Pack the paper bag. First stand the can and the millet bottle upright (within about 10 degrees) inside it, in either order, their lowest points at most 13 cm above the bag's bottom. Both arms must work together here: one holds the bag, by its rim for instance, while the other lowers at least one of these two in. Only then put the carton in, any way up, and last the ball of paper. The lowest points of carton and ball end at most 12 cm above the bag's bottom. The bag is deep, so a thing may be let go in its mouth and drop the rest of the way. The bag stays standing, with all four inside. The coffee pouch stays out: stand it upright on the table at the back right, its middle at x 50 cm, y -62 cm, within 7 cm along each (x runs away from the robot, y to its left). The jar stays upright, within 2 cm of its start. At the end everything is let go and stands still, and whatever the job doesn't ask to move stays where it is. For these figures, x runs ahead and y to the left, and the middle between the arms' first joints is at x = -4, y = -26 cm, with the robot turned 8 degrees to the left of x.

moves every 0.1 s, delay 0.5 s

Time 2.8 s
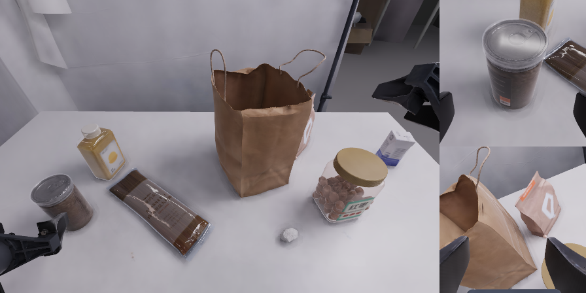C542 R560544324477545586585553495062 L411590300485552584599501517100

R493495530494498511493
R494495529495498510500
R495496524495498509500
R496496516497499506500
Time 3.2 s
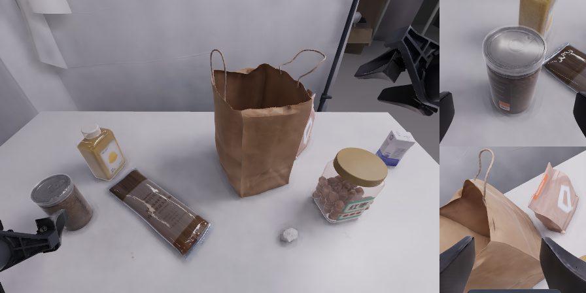C542 R557542336469550581577563490056 L411589301485551585599501516100

R497497513498499505500
R497496512498499505500
R498497512498499505500
R498497511499499504500
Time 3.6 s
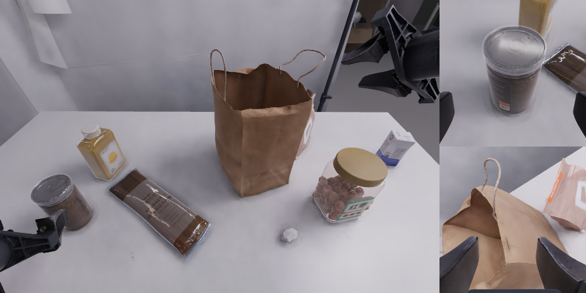C542 R555542345462552577570570487050 L411589301485551585599501517100

R499497510499499504500
R499497510499499503500
R499497510499499503500
R499497507
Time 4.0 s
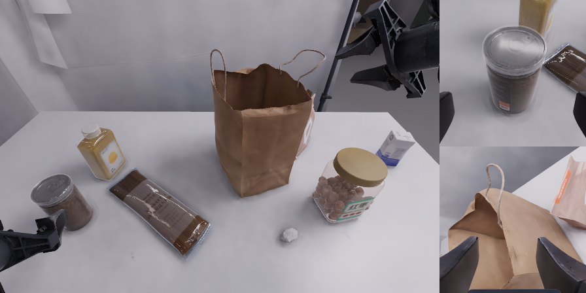C542 R554542349458552574566574485050 L411589301485551585599501517100

R499497504
R500496502
R500496501
R500496501
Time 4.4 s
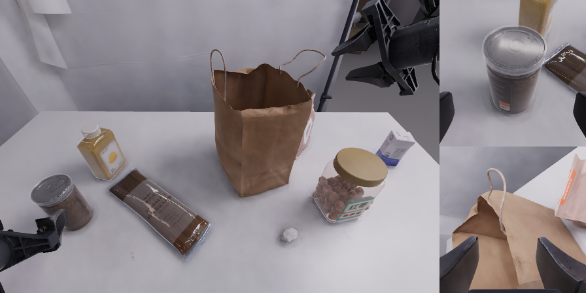C542 R553542352456552573564575485050 L411589301485551585599501517100

R500497501
R500498501
hold
hold
hold
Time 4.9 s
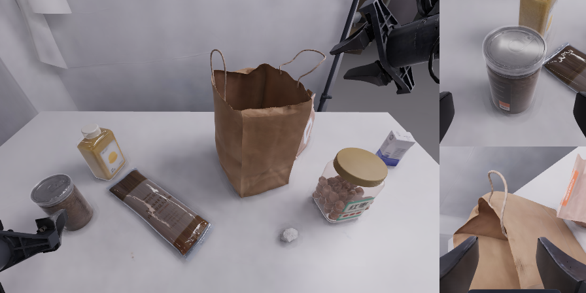C542 R553542353456552573563576485050 L411589301485551585599501517100

R496503509499502502500 L499504508
R492506517497503504500 L498507516
R488510525497504505500 L496512526
R486512528497504505500 L496517531
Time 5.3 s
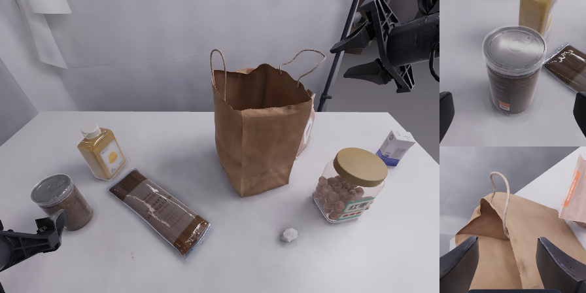C542 R553542353455551573563576484050 L411590301485551585599501517100

R488511524499503503500 L496518530
R491508519 L496517528
R495504512 L497515523
R497500506 L499513521
R498498503 L500510517
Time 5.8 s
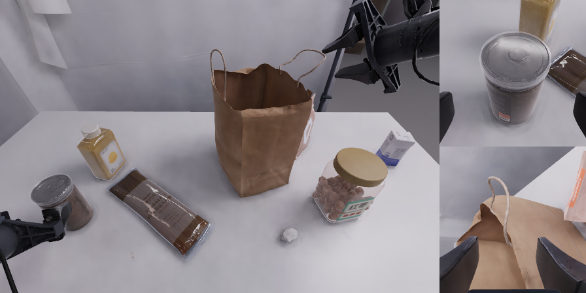C542 R549545360454552572557579479050 L409593310486552584599501516100

R498497502 L501507514
R499497502 L502503509
R499497502 L503500504
R499498501501501500460 L504499502501501500460
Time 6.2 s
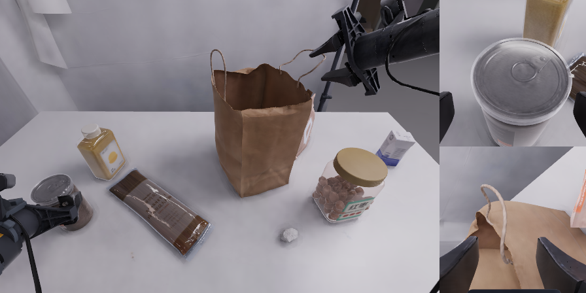C542 R548548364455553572557579478050 L407598317485552584598500518100

R499499501501501500460 L504500501500501500460
R500499500500500500466 L503500501500501500460
R500500499500500499485 L502500500500501500460
L501500500500501500460
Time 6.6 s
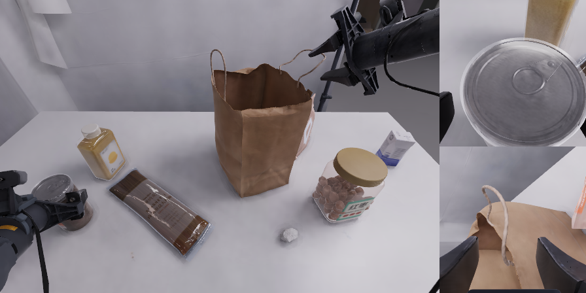C542 R548547364455552573557579478050 L407600320484552584598501518100

L501500500500501500460
hold
L501490500
L501481500
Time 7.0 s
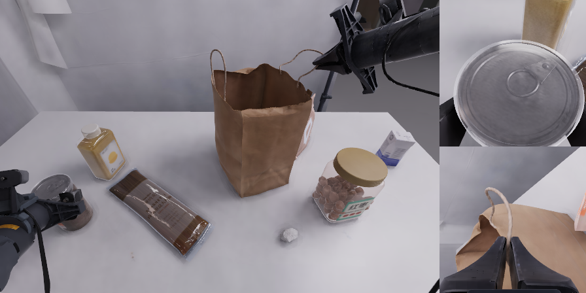C542 R547547364455551573556580478003 L407600320485552584599501517072

L501472500
L499466502
L497462505505499501490
L496462507507498501490
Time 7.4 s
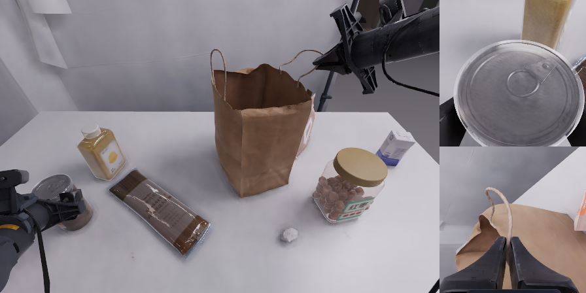C542 R548547364456551573556580478003 L408600320486553584599500517072

L496468507507498501490
L496471506507498502490
L496472506507498502490
L496472506507498502490
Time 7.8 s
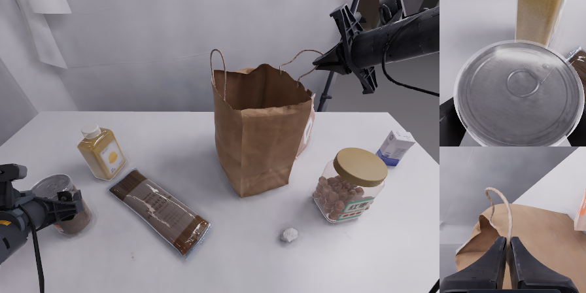C542 R547547364456552573556580478003 L409596318488558580599501514072

L496471506507498501490
L495471506507497501490
L495471506507497501490
L496475505507497502490
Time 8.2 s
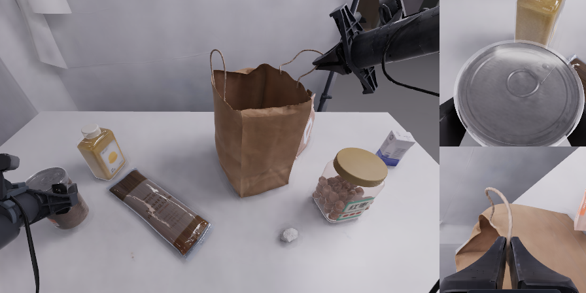C542 R547547364456552573557580478003 L409592319488558581599501514072

L496478505506497502490
L496480505506497502490
L496481505506497502490
L496481505506497502490
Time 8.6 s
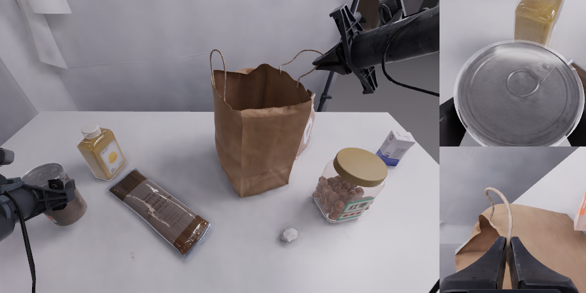C542 R547547364456552573557579478003 L409589319489557581599500513072

L497484504505497502490
L497489502503498501490
L498494501
L499497501
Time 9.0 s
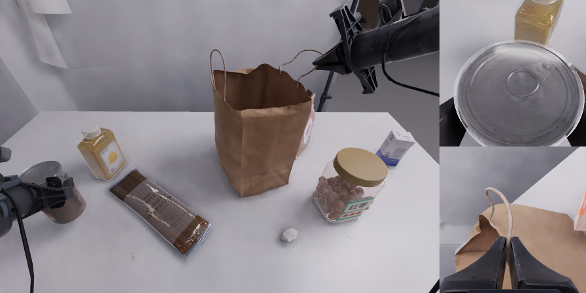C542 R547547364456552573557579478003 L409587320489556582599500513072

hold
hold
hold
L508491507500504500490
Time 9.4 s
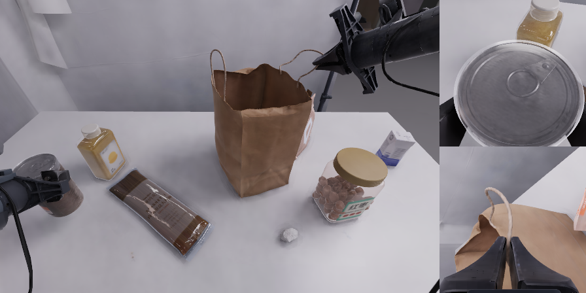C542 R547547364456552573557579478003 L408583321487552584599500515072

L516482514501508500490
L529468522501513500490
L539460527501516500490
L546458526500517500490
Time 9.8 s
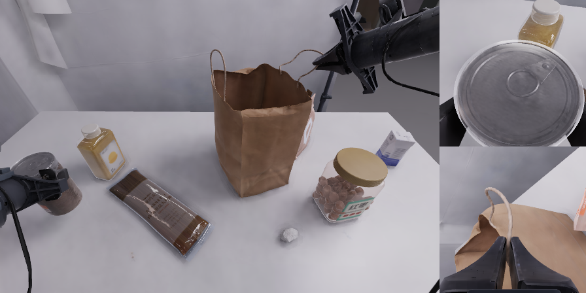C542 R547547364456552573557579478003 L408583321487552584599500515072

L549458523500516501490
L551461519500516501490
L552462517501516500490
L555462514501517500490
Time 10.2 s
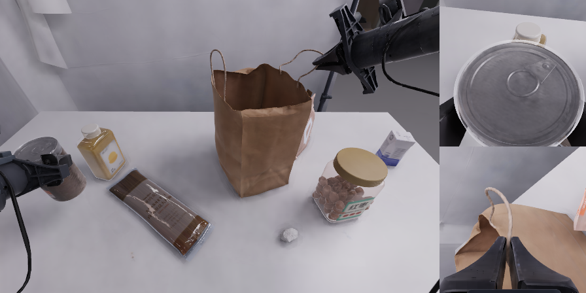C542 R547547364456552573557579478004 L415573327497548588600499503072

L558463511501517499490
L553469506501515500490
L546476502501513500490
L541481500501512500490
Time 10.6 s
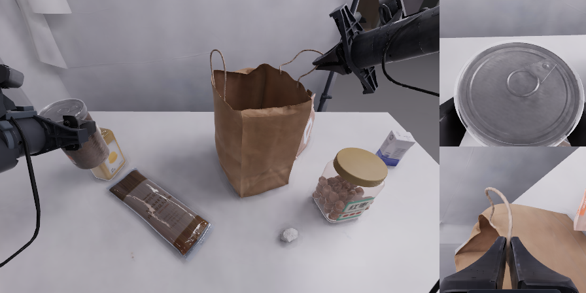C542 R547547364456552573557579478004 L431558335514547587599501484072

L529488500500509500490
L530488496500509500490
L534487492500511500490
L540485489500513500490
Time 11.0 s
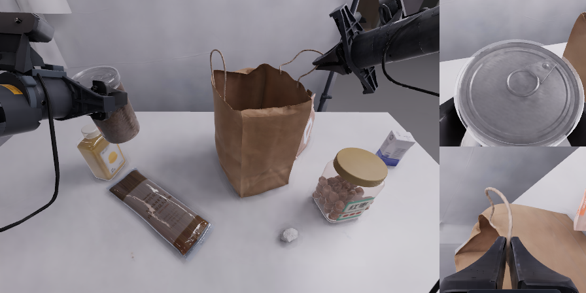C542 R547547364456552573557579478004 L451546337531545584594500465072

L530488492501510500490
L530487490501510500490
L533487487501511499490
L538484484501513499490
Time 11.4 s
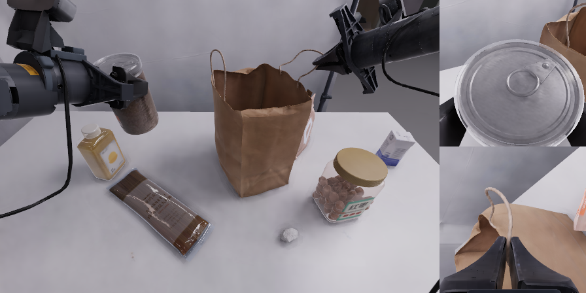C542 R547547364456552573557579478004 L460542336539545580590500456072

L529488488501510499490
L528488487501511499490
L531487485501512499490
L535484482501514499490
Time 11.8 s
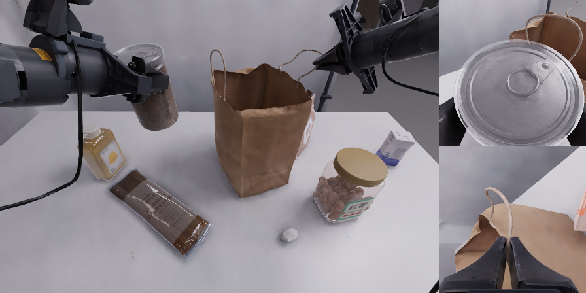C542 R547547364456552573557579478004 L470537333549544575584501445072

L527487485501510499490
L528487488501510498490
L533486490501511498490
L539484489501513498490
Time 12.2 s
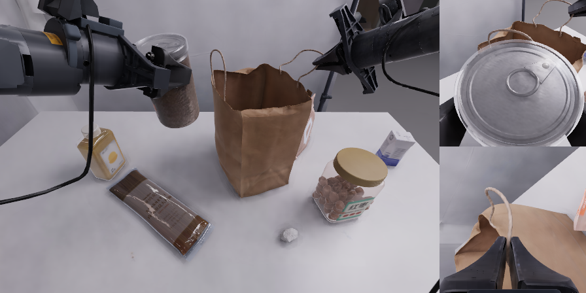C542 R547547364456552573557579478004 L480533328558543569576501435072

L531487490501510498490
L531488499501508498490
L534488507501507498490
L539487512501507498490
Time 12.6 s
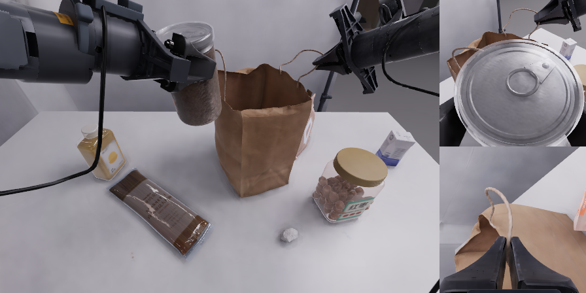C542 R547547364456552573557579478004 L490528324567541562567501426072

L529491508501506498490
L524494515500503499490
L523496524500500499490
L525495532
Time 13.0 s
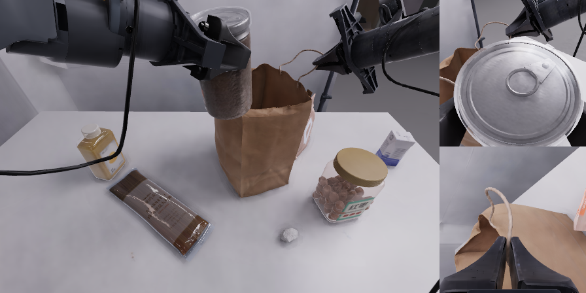C542 R547547364456552573557579478004 L501524323574539555559501419072

L518497525500498499490
L516499526500497499490
L516498530500496499490
L517496532500496499490
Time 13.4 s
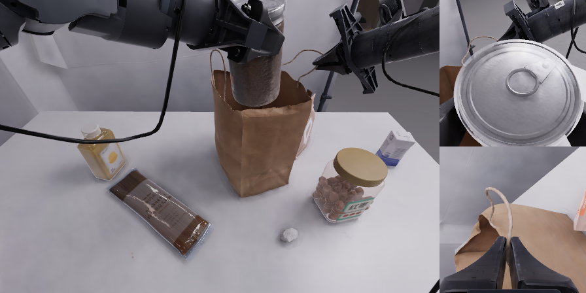C542 R547547364456552573557579478004 L511522329577539551555501417072

L517501534500496500490
L517506534499497501490
L511505524
L506516516498498502490
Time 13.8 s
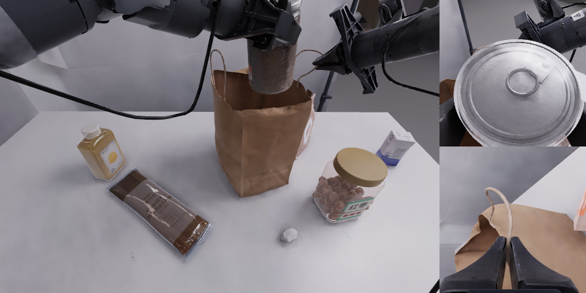C542 R547547364456552573557579478004 L518523339576539553557500418072

L504525509497498503490
L502521506498498502490
L503524505497499503490
L503524503497499503490
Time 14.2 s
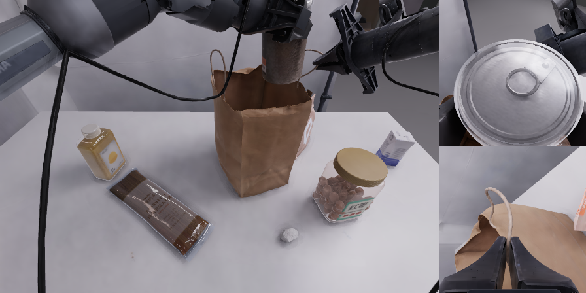C542 R547547364456552573557579478004 L525526350574540554559500419072

L503521502
L503518501499500502490
L502511501
L502507500500500500490
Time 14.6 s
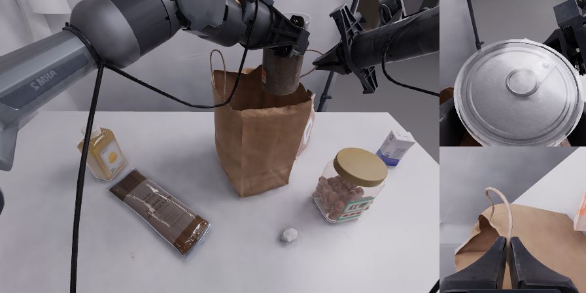C542 R547547364456552573557579478004 L526535352571546553560499420072

L502505500
L502505499500500500490
L502505499
L502506499500500501490
